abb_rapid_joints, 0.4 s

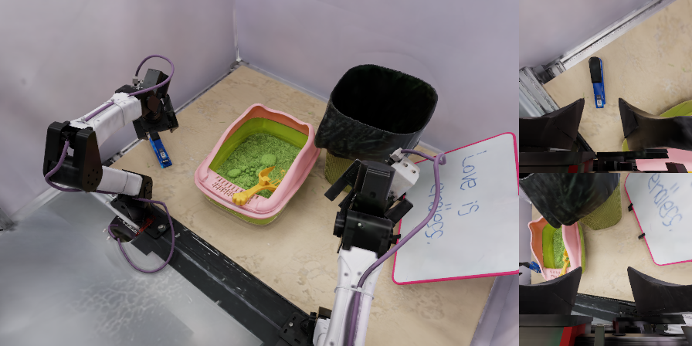R joints 20 47 60 -48 5 26, 232 -219 253, 78 19 -59, 0 -95 -32, 89. L joints 19 57 41 -43 -22 -35, 203 423 111, 33 52 -79, 86 -50 3, 70. Camera -272 -337 938, 50 39 -78, 61 -79 0
T_ROB_R: MoveAbsJ [20.1,46.6,59.8,-48.4,4.7,26.3], vmax, fine, tool0;
T_ROB_R: g_MoveTo 89.2;
T_ROB_L: MoveAbsJ [19.1,56.5,41.5,-42.9,-22.3,-34.9], vmax, fine, tool0;
T_ROB_L: g_MoveTo 70.0;

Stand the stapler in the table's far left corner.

T_ROB_L: MoveAbsJ [22.3,59.7,38.6,-36.2,-24.8,-34.3], vmax, fine, tool0;
T_ROB_L: g_MoveTo 69.8;
